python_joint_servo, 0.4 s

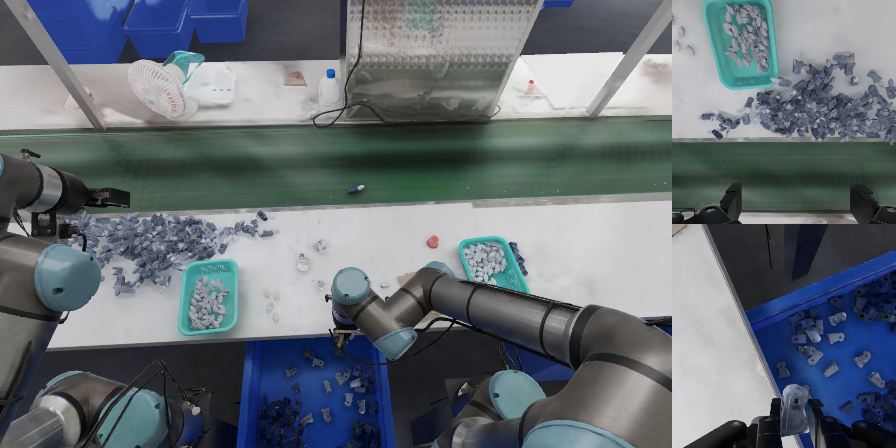R joints 129 -92 136 -134 -90 -28, 204 -54 57, -1 0 -100, -92 40 0, 25. L joints 72 -125 111 -104 -82 -15, 381 440 428, 48 -1 -88, 2 100 -1, 87. Camera -93 -2 1047, 54 -4 -84, -5 -100 1
right.servo_j([2.244, -1.597, 2.375, -2.344, -1.573, -0.482])
right.gripper.move(0.025)
left.servo_j([1.260, -2.187, 1.940, -1.808, -1.440, -0.262])
left.gripper.move(0.087)

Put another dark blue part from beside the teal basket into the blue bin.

right.servo_j([2.387, -1.632, 2.440, -2.379, -1.573, -0.580])
right.gripper.move(0.000)
left.gripper.move(0.088)
